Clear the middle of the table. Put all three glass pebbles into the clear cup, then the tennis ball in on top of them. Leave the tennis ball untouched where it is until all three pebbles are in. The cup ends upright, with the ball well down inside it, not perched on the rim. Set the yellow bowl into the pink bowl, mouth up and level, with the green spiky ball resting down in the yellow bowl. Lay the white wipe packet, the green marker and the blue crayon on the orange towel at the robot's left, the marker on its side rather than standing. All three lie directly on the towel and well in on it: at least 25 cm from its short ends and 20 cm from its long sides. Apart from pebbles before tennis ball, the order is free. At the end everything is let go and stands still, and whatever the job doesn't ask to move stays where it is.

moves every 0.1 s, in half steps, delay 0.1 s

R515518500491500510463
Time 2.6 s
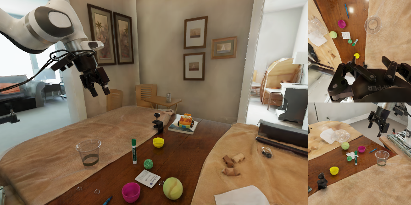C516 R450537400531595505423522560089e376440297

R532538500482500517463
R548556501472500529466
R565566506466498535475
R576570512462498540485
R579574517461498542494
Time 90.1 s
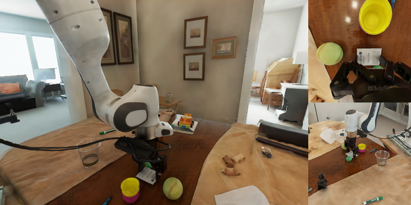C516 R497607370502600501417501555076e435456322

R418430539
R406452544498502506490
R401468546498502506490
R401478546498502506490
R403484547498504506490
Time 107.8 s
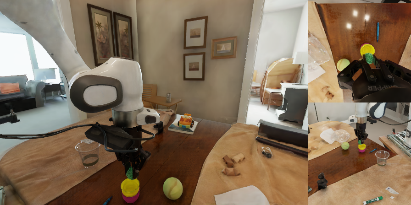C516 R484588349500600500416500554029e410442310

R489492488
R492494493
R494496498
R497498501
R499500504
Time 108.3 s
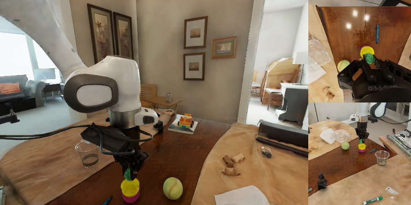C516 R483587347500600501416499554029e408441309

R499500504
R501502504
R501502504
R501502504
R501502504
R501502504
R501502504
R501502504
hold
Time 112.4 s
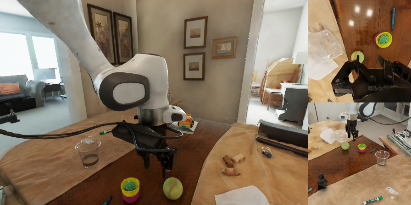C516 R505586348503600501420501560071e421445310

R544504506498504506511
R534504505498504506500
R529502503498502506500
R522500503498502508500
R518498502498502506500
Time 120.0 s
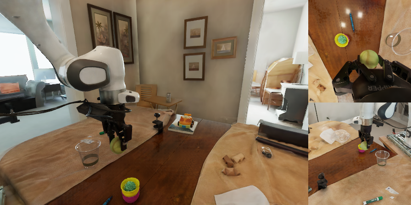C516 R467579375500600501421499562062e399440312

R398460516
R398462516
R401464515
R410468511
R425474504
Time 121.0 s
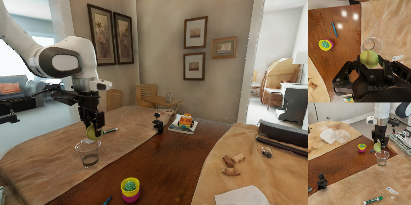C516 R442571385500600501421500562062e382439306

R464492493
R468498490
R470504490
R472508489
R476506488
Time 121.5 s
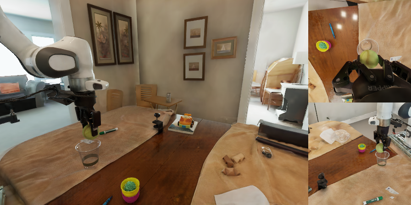C516 R438571386500600501421500562062e381439305

R482504490
R484502491
R486500491
R485500493
R485500493
R485500493
R485500493
R485500493
R490500493
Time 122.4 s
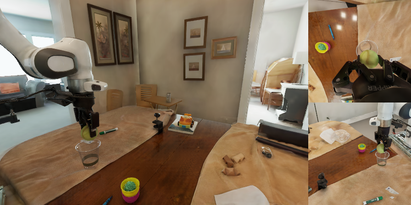C516 R437572385500600500422499562062e380439305

R494498492
R498496493
R499496496
R499496497
hold
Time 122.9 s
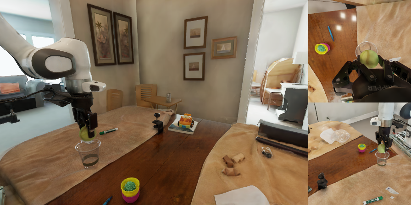C516 R436572385499600501422499563062e379439305

hold
hold
hold
hold
hold
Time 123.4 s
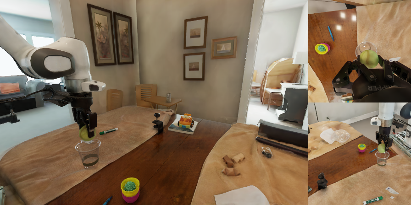C516 R436572385500600501422499563062e379440304

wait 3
R502526501
R503550503
R505564506
R508572509
R512562510
R514550509
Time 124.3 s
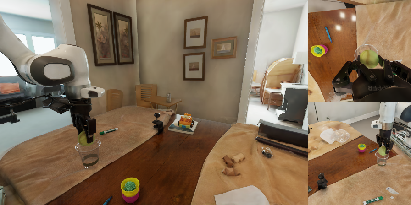C516 R434577384499600501422499562062e381439307

R515534511501500498514
R515522511499500496510
R516514509499500496510
R516510509
R516510509
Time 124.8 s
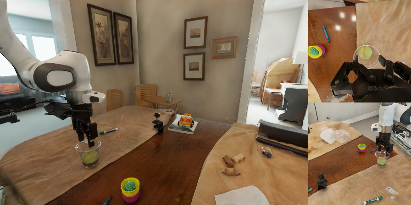C516 R434582384499600500421499561073e386439310

R516510509
R516510509
R512510510
R506508508
R504506508
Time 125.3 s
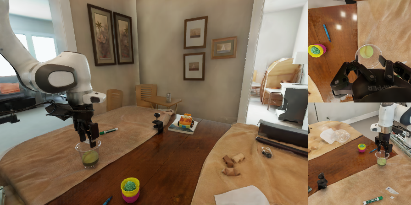C516 R436583384500600500421500561073e387439311

R502502507
R504482499
R508462494
R520458469
R531458443499496502500
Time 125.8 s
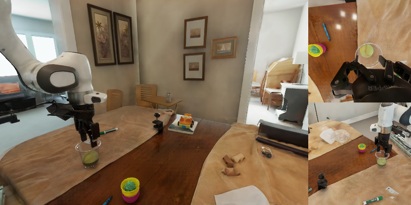C516 R437582385501600501421500562073e387439311

R536466421499494502500
R535476408499492502500
R533484401499490504500
R531486403501488504500
R530488405501488504500
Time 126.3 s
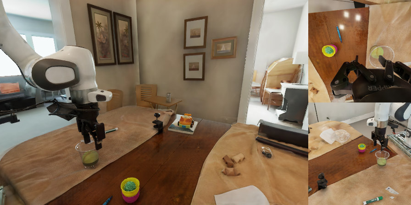C516 R446579373501600500420501560073e383439306

R530488407501488503500
R528488406501488503462
R528488406501488503462
R530494407499488502465
R531500409499486502474
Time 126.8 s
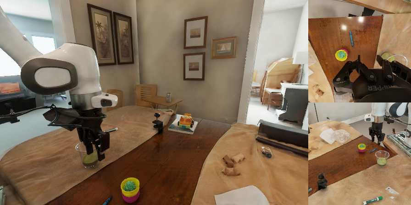C516 R454579357501600501418500557055e381439302

R529514415499486502484
R528528419499486502493
R523546434502486501500
R518558449502488501500
R511556466502488501500
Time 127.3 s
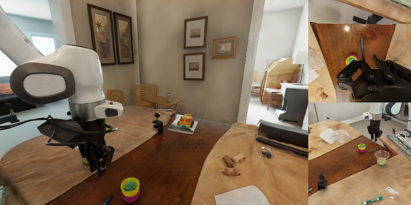C516 R460582343500600500415500552034e383439301

R507554477501490503500
R505550485501490503500
R506544489500492500500
R506538489500492500500
R503532490500492500500
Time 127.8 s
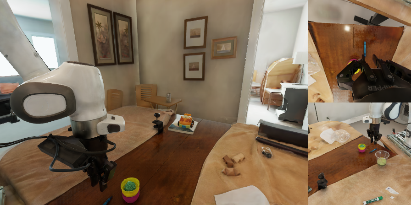C516 R461591340500600500413500549034e394439305

R502522492502494501500
R504520493
R504518493
R504520493
R504520493
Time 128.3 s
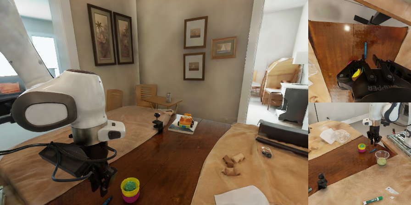C516 R461595340500600500413500549034e399439307

R504514493
R505510491
R507504492
R507502492
R506500494
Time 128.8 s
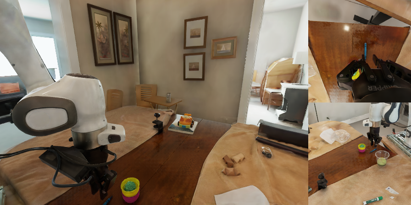C516 R461597340500600501413499549034e402440308

R506500494
R506500494
R506500494
R506500494
R506500494
R503500497
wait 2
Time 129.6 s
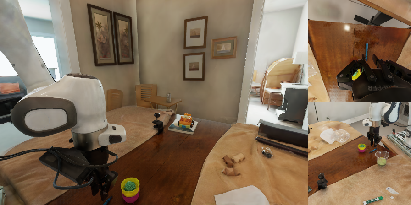C516 R462597339500600501412500547034e403440308

hold
R501520503
R501538503
R499554502
R497562501
R499556502499504504500
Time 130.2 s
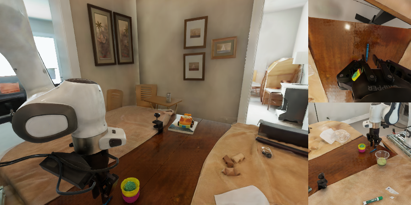C516 R462600339501600501411500545034e406441309

R503548503499506504500
R505532506499506502500
R504522508500506500500
R501512509500506500500
R499506510500506500500
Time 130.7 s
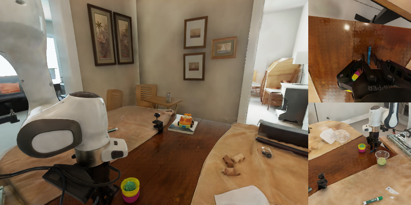C516 R462609338500600501411499545034e418444312

R499502510
R499500510
R499498510
R499498510
R497498510
R497500510
R497500510
R497500510
R497500510500506500466
R497500510500506500466
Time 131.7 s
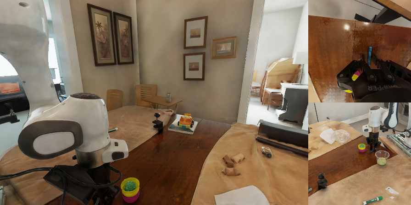C516 R462609338500600501411499545033e419445313

R497500510500504500469
R498500508500504500478
R498500508500504500488
R498500506500502500493
R499500504500502500493
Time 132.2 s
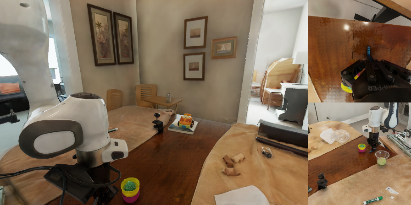C516 R462609338500600501411499546007e418445313

R499500504500502500493
R499500504
R499498504
R499498504
R499498504
R500472506
R499444508
R503422524
R506408535498502499493
R510416554498502499493
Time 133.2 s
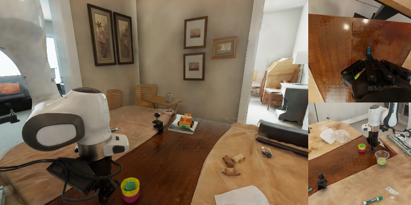C516 R463605342500600501412499548007e414443312

R510430566
R509454578499506504493
R506472586498508506493
R506486592498508506493
R508496595498508506493
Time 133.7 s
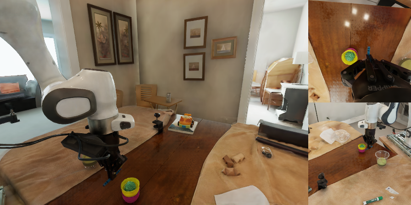C516 R467595354502600501412501548007e406441311

R510504595498506508493
R510508593496506507493
R508510595496506507493
R505508596496506507493
R499508596496506507493
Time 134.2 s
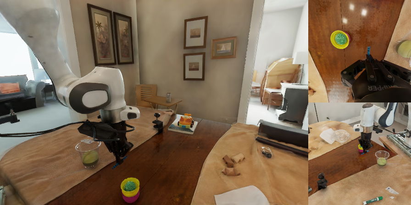C516 R470594374502600503414501551007e412444317

R496506597496504505493
R490506598494504505493
R486504596494506505493
R480504596494506505493
R476504595494506505493
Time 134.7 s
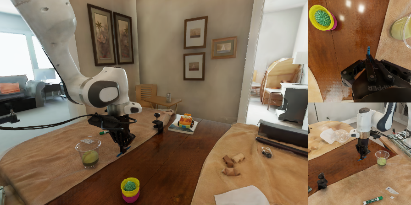C516 R469595392502600503416500554007e418448325

R471504591494504505493
R467504590494504505493
R462502587494504505493
R456502585494506505493
R451502583495506503493
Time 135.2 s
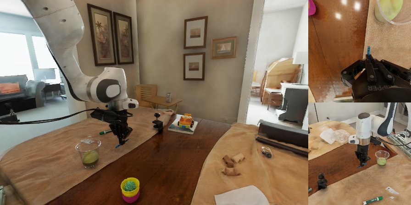C516 R464595408501600503417499556007e421451331

R447502582493506502493
R444502579493504502493
R442500576493504502493
R439500573495506503493
R438500570495506503493
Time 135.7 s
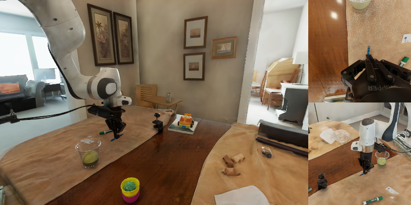C516 R454596424501600503418499558007e420455339

R436500570493506502493
R436500570493504502493
R435498572493504502493
R435498572493504502493
R436498570493506502493
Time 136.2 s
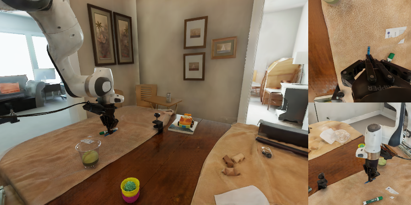C516 R441597439500600503420498560007e418459347

R435500572494506500493
R435500572494506500493
R435500572494504500493
R437500572494504500493
R439500573494504500493
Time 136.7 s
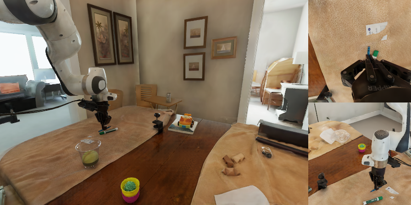C516 R428597452500600503422498563007e415464354

R440502571494506500493
R445502567494506500493
R458502552494504500493
R467504544494504500493
R474504536494504500493
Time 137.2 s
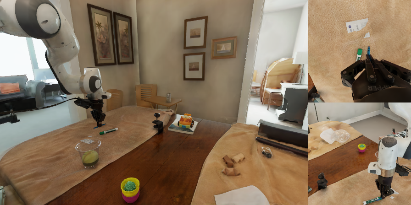C516 R417598464500600503423498564007e412470361

R478504531494502500493
R481502526
R483500520
R486498517
R490502512
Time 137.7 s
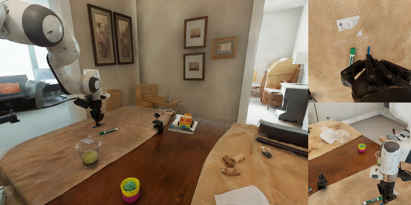C516 R413600470499600503424497565007e411475365

R491504510
R492508506
R492506504
R495502503
R496496501
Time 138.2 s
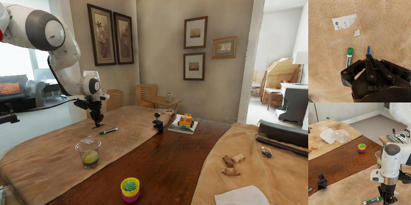C516 R412602471499600503424498565007e411477367

R497492501
R498492499
R498492499
R496492499
R496492499
R496492499
R497492497
R496492499
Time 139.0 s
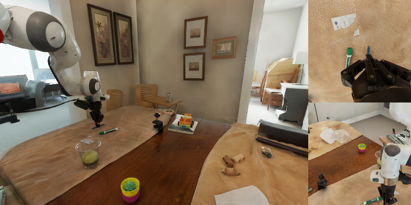C516 R412602472499600502424498565007e410478367

R498494499
hold
hold
hold
hold
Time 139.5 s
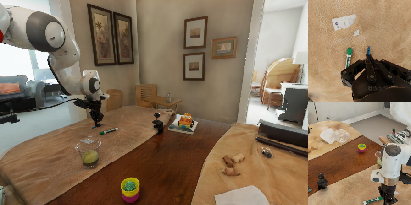C516 R411601472500600501424499565007e410478367

hold
hold
hold
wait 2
R500518500
R499532502
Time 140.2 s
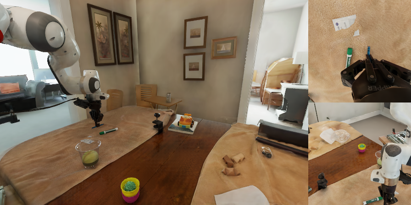C516 R411601472500600500424500565007e410478367

R499540502
R498542506
R499532508
R500520513
R501510515506502500521
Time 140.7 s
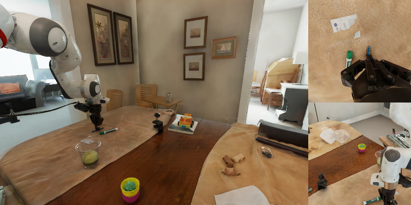C516 R411607470500600497424501565007e410481369

R501504515506502500521
R500500513506500500520
R500500513506500500511
R499502510506500500500
R499502510506500500500
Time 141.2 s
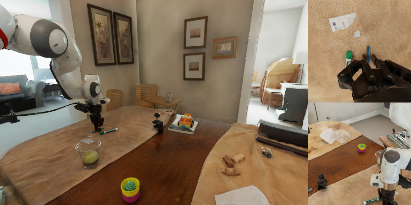C516 R411608471500600498425501566028e410482370

R499502510506500500500
R499502508506500500500
R501502509506500500500
R500502506
R501502504
R499502504
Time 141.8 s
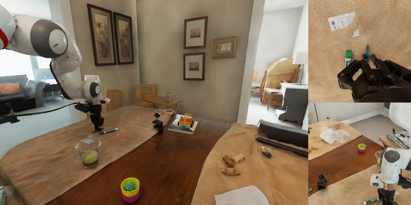C516 R412608471500600499425501566028e410482370

R499484504
R499466502
R499434497
R499402496
R497376491500498500540
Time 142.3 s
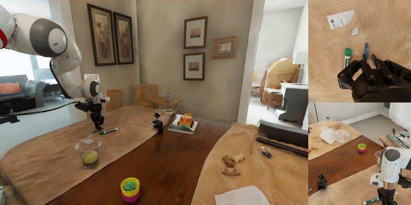C516 R412606473500600501425500566028e410481369

R494362479497500501540
R492374472495500503540
R491392468494500505540
R490430465494500506540
R490464465493500508531
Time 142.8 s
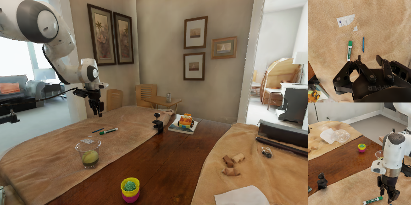C516 R413584476503600504425500566062e408472364

R490486465493500508523
R490494465493498508514
R489494467493498508505
R488490471493498508500
R490488474495498509500
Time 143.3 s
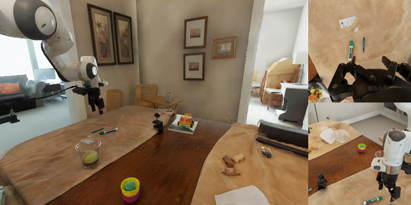C516 R413582475503600503425501566089e407470363

R490488474495498509500
R490488474495498509500
R488488473495498509500
R488488473495498509500
R491488476496498507500
R493488477496496505500
R494490479496496505500
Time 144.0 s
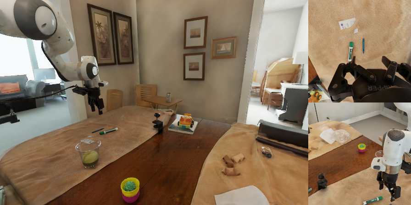C516 R412582474502600502426500567089e408470362

R494490479496496505500
R494490479496496505500
R494490479496496505500
R494490479496496505500
R495490482
R498490487
R499494491
hold
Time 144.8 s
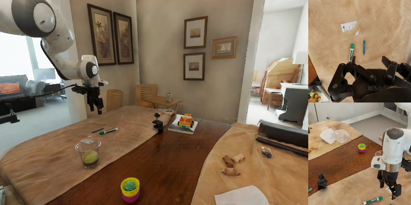C516 R412581472500600501425499566089e408469361

hold
hold
R499504504
R501502504
R501502504
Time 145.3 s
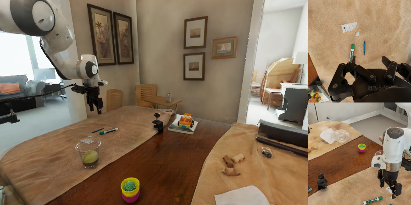C516 R411580471499600501424499566089e408468360

R501502504
R501502504
R501502504
R501502504
R501502504
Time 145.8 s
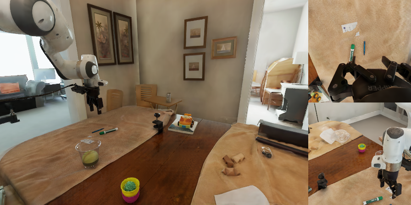C516 R411580471499600501424499566089e408468360

R501502504
R501502504
R501502504
R501502504
R501502504
